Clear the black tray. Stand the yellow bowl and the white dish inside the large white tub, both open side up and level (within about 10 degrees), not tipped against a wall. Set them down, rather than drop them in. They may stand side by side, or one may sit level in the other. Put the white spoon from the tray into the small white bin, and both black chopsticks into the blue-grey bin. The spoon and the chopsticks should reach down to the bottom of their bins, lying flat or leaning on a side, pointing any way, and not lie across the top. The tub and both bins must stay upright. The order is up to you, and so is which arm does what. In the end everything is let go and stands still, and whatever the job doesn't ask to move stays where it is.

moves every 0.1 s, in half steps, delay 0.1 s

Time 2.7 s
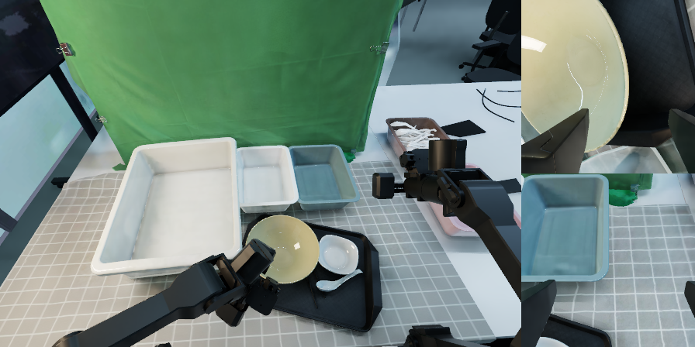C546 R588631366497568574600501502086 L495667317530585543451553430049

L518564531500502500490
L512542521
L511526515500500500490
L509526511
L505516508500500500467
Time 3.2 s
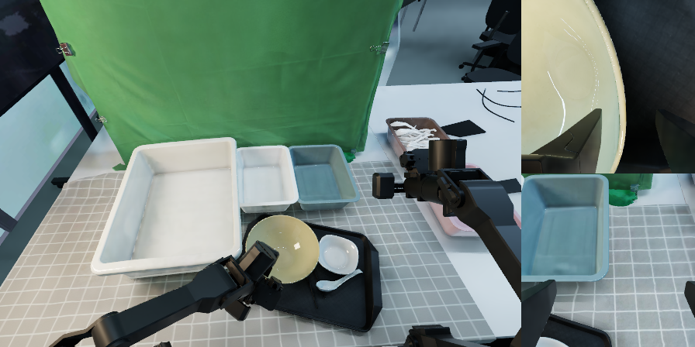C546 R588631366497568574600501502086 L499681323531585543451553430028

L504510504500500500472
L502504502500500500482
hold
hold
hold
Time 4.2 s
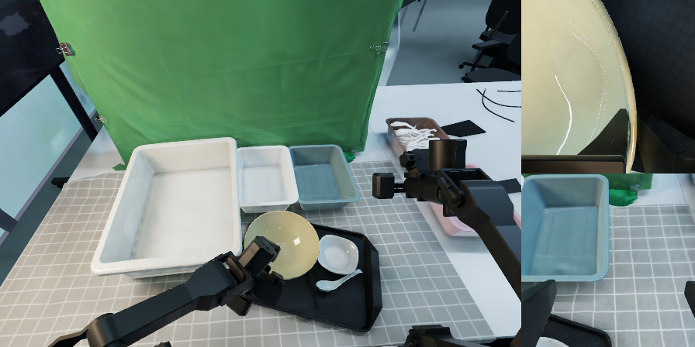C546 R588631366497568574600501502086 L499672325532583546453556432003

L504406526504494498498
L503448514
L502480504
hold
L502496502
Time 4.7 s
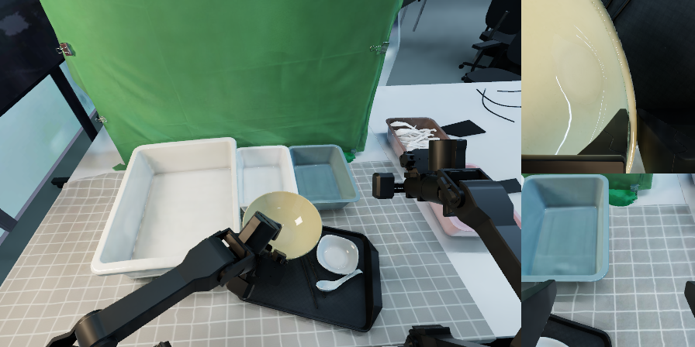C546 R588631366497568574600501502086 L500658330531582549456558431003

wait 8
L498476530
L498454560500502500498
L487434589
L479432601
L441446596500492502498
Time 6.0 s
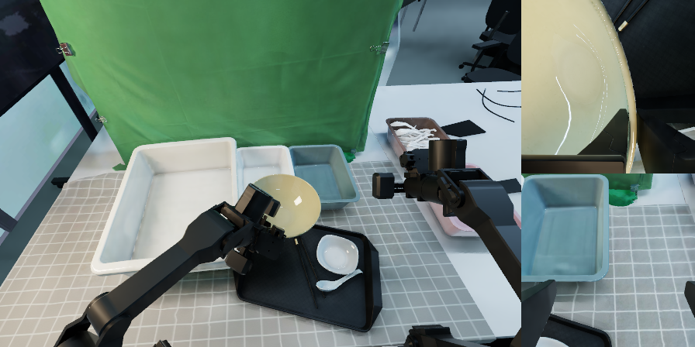C546 R588631366497568574600501502086 L498647346532581549457558431003

L412462584500484502498
L389484570500476502498
L381494559500472502498
L378500551500470500498
L374498551500470500498
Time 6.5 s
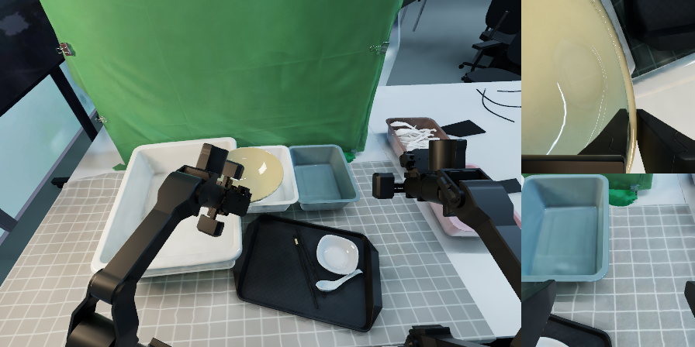C546 R588631366497568574600501502086 L475642362522582554469558425003

L374500549500470500498
L374498549500470500498
L376504549498472500498
L376502551500474500498
L376518549500476500498
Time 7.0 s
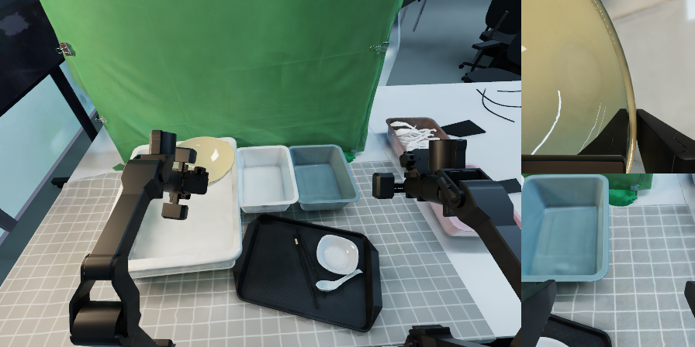C546 R588631366497568574600501502086 L440642376506582557491558419003

L378532547500478500498
L403568543498484500498
L425596535498488500498
L464620521
L487632511
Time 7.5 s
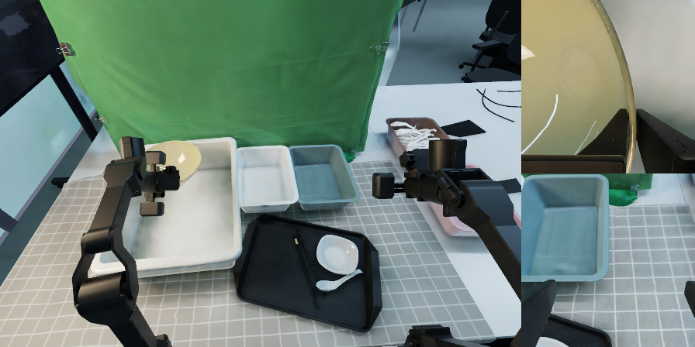C546 R588631366497568574600501502086 L417660385498582557503557418003

L502610506496500500498
L500586504
L502554502494500500498
L500540500492500499498
L500520500496500500538
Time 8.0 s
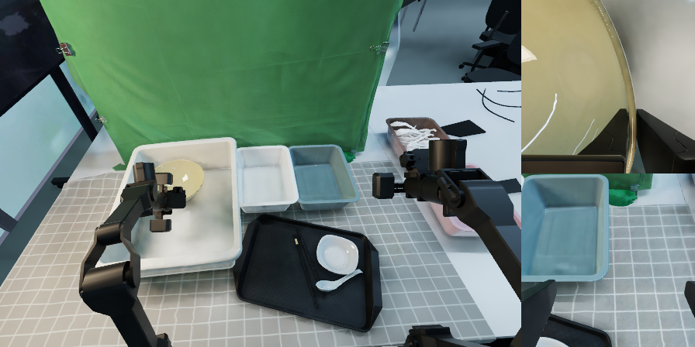C546 R588631366497568574600501502086 L418679386499584555503555416003

L502512500500502500538
L502510498498500500530
L502506496498500498508
L500504498
L500506498
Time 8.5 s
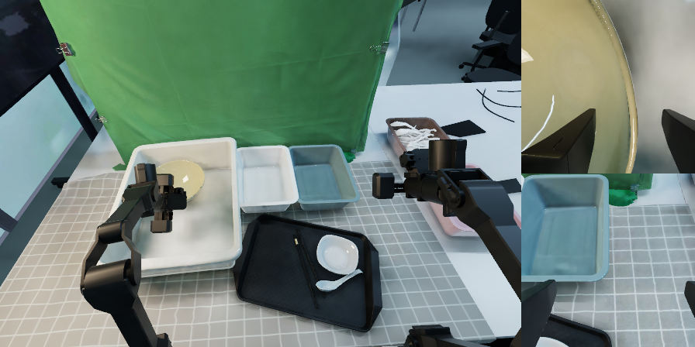C546 R588631366497568574600501502086 L418681386499584554502554416041

L502506496
L502504496
L502504498
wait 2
L502468478
L503434456
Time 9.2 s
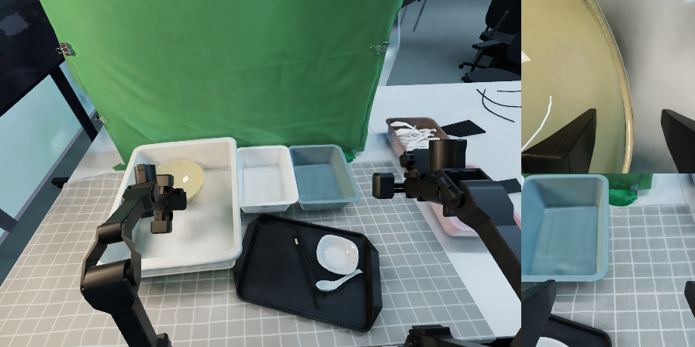C546 R588631366497568574600501502086 L418680385499584554502554416040

L531400462500508500500
L558388478500514500500
L583386492500520500500
L589390495502522500500
L601406483502528500500
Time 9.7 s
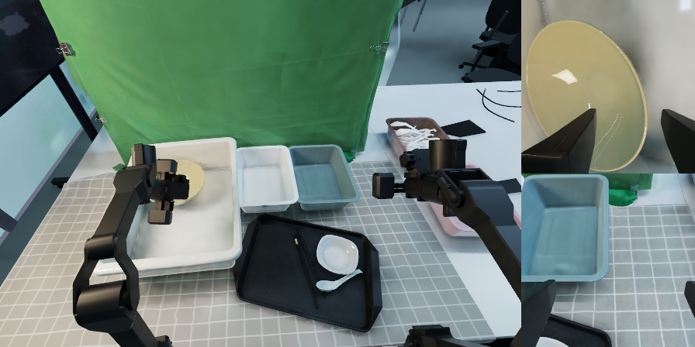C546 R588631366497568574600501502086 L430656379505584553494554416040

L610422472502534500500
L620452457502540500500
L624470445502544500500
L623490437502548500500
L623496433504552498500
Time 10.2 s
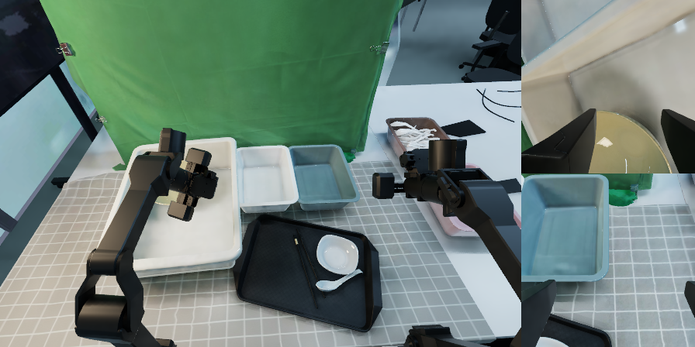C546 R588631366497568574600501502086 L459642370522584550468555423040

L623500431504552498500
L623500431502552498500
L623500431502554498500
L621500431504554498500
L621514433504554498500
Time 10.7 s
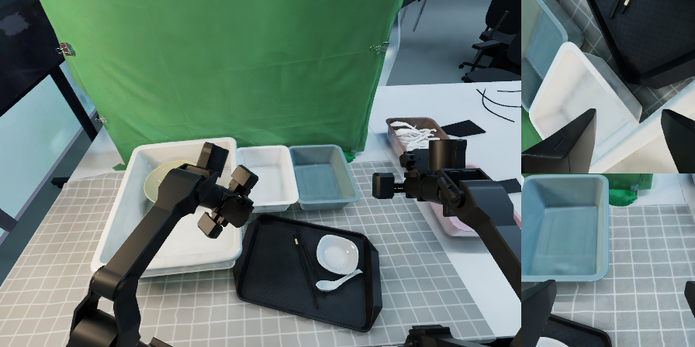C546 R588631366497568574600501502086 L493642351546582535436558449040

L621524435502552496500
L612552444502546496500
L604576452502540498500
L593594461502534498500
L585604466502530498500
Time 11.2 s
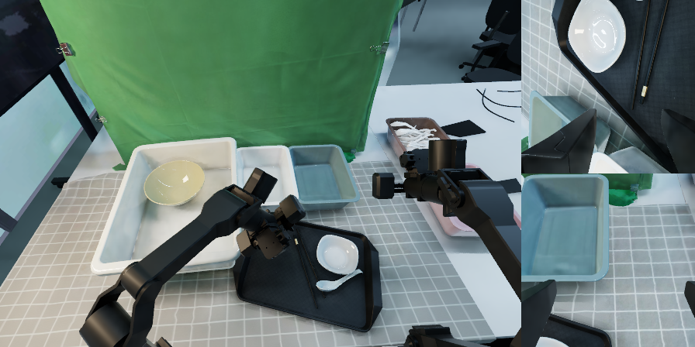C546 R588631366497568574600501502086 L518653338557580518424560475040

L572594471500524498500
L564580475500520498500
L535542485500512500500
L510516495
hold
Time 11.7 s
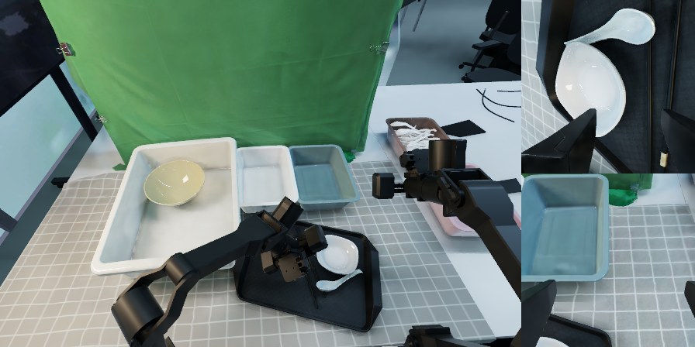C546 R588631366497568574600501502086 L531672332560580508421560488040

hold
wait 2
L513524517
L526552534
L537574539500498500500
L544576535
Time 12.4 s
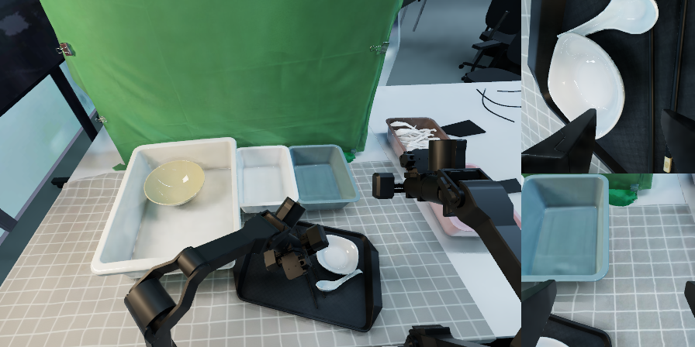C546 R588631366497568574600501502086 L535680337560579508421561488040

L540564523500498500492
L535548511500500500492
L526532506500500500492
L518522503500500500493
L508512503500498500475
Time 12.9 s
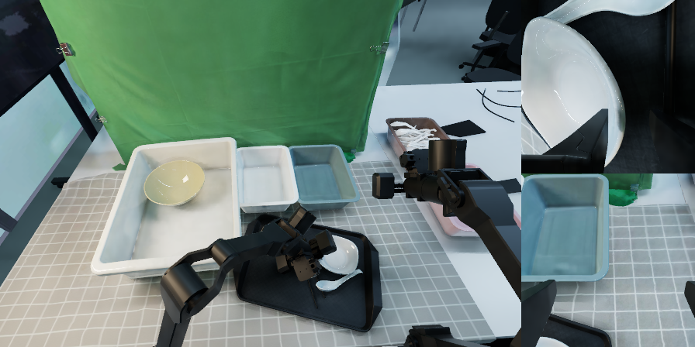C546 R588631366497568574600501502086 L543692340560579509421561488022

L504506502500498500478
L502506500500500500488
L500506500
L500504498
L498506498
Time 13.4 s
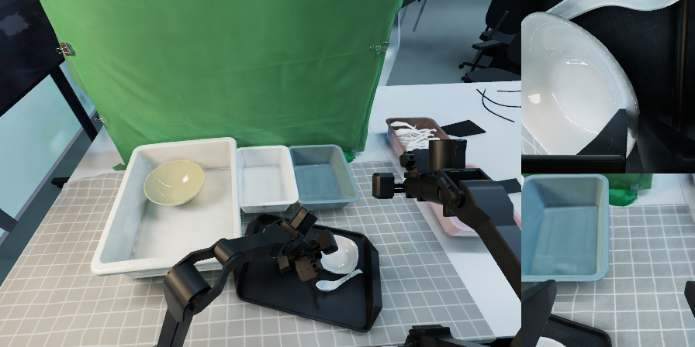C546 R588631366497568574600501502086 L544692340561579509422562488004

L498482500501500490497
L496458498504500478497
L488424495503494480497
L478400496501488490500
L478394496500486496500
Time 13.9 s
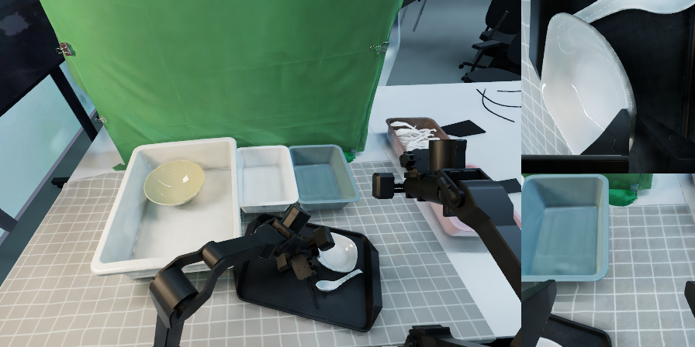C546 R588631366497568574600501502086 L542683340568573512429569487002

L478402496502488496500
L486444499502494498499
L496478500
hold
hold
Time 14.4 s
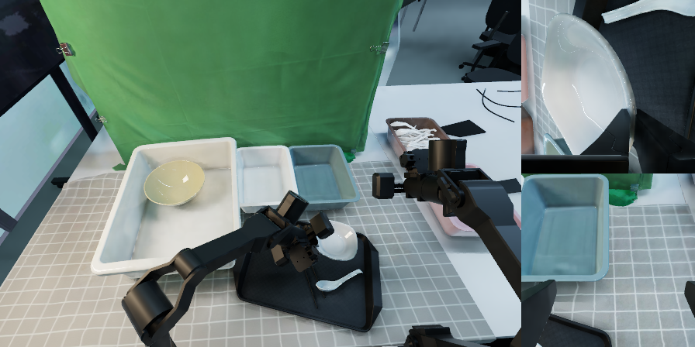C546 R588631366497568574600501502086 L539668340567572517430569482002

L502496500
hold
L469474508500494500499
L437448517500490502499
L406428527500484506499
L392424528497482508499
L377436531497478508499
